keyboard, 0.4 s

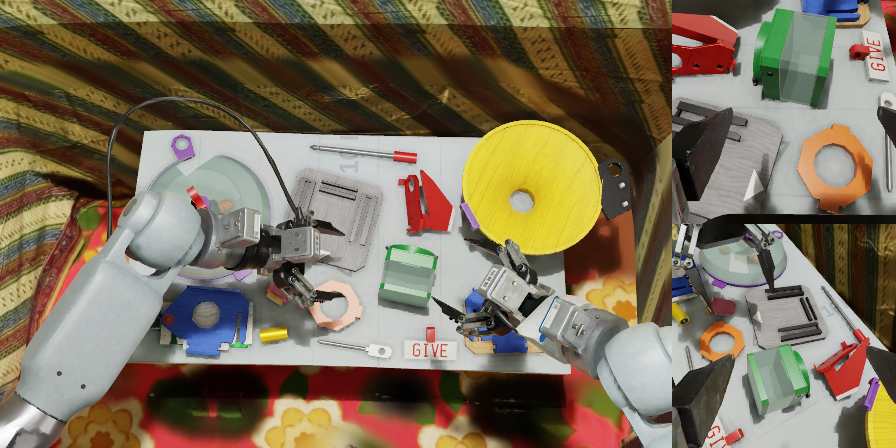R 151 1094 241, -61 61 50, 50 -20 84, 86. L 9 1203 271, 76 65 0, 1 -2 -100, 90. Camera 1316, 0 96 27, 100 0 0

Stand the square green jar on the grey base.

R> x1 L> d45 f18 w8 i2 e11 j10 x1
